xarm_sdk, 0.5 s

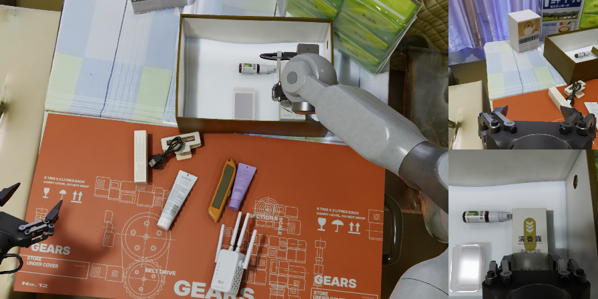R 606 -140 44, 25 3 -97, 8 -100 0, 56. L 293 332 222, 77 -22 -60, -27 -96 0, 89. Camera 120 -37 1329, 26 3 -97, 11 -99 0
right.set_servo_cartesian([606.2, -139.8, 43.7, -179.7, -14.8, 4.7])
right.set_gripper_position(534)
left.set_servo_cartesian([292.6, 332.3, 221.7, 179.8, -53.4, -15.7])
left.set_gripper_position(850)

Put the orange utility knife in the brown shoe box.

right.set_servo_cartesian([605.3, -139.8, 37.2, -179.7, -15.0, 4.6])
right.set_gripper_position(658)
